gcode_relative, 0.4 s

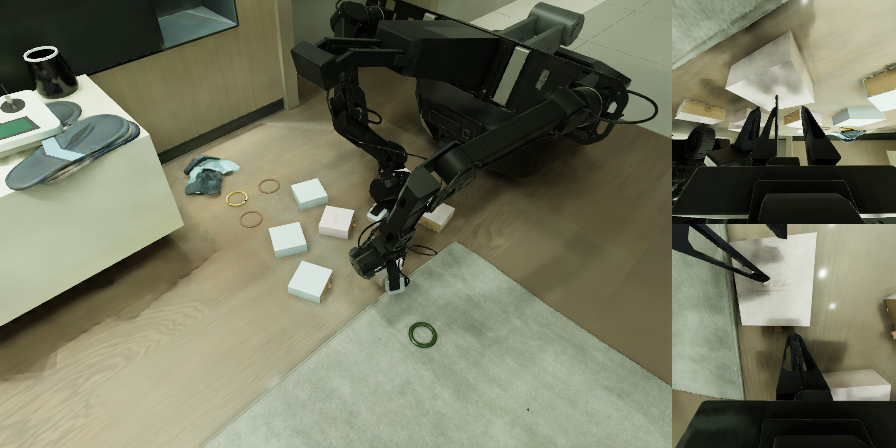R 234 117 49, 34 14 -93, 4 -99 -14, 2. L 317 147 67, -23 -44 -87, 90 -44 -1, 28. Camera 862 617 948, -45 -52 -73, -76 65 0

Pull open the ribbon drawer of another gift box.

T1 G91 G1 X70.1 Y-31.2 Z21.0 A3.9 B-5.0 C0.9 S0.0
T2 G91 G1 X61.5 Y-13.2 Z11.4 A4.9 B-1.4 C30.7 S100.2
